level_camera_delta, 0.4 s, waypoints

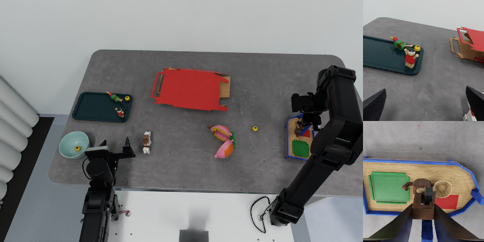R 482 746 457, 4 100 -3, 21 2 98, 21. L -259 762 383, 2 24 97, 98 -18 3, 88. Camera 872, -1 85 53, 100 1 0

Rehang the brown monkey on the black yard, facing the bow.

R496499508501500503488 L500500500
